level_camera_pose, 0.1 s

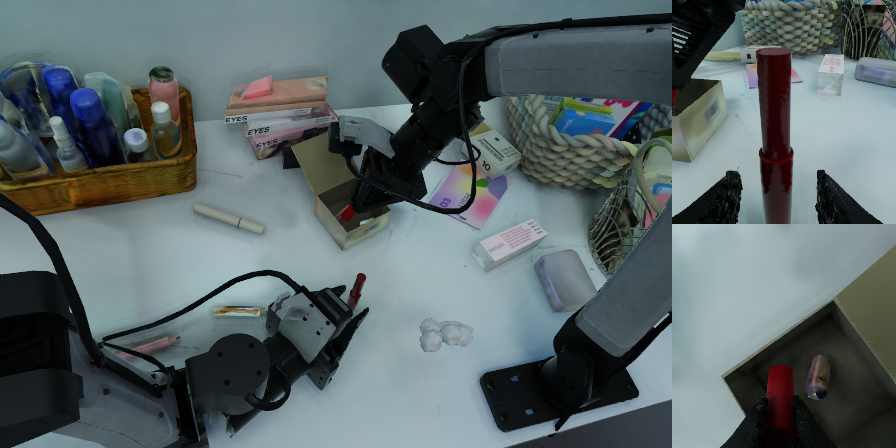R 102 506 398, -46 87 -18, 0 20 98, 14. L 87 527 253, 72 6 69, 69 1 -72, 39. Camera 574, 11 81 57, 99 -13 0
R526626349454587482500520598014 L522632313572506569569501428039

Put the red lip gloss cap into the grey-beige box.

R525629350452587485499517599000 L521631313572506569569501428047
